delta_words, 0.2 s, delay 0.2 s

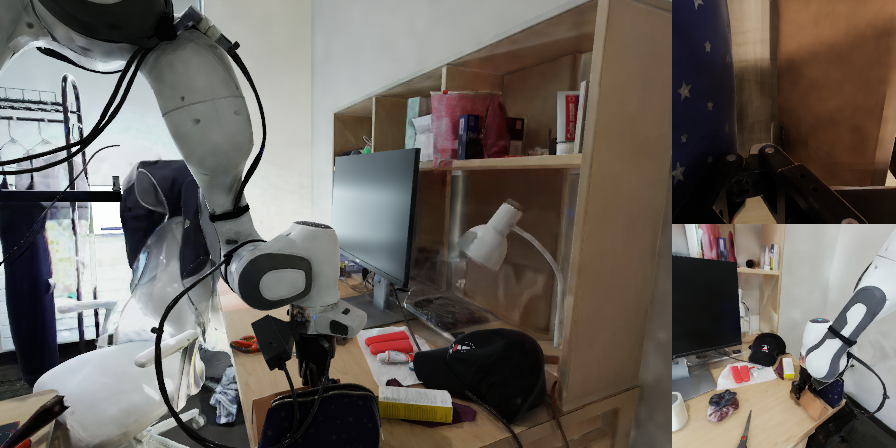R -34 423 563, 0 100 0, -38 0 92, 65. Camera 441, 0 14 99, 100 -1 0

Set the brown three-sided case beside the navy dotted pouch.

R right 9 away 4 tipaway 0 close 41
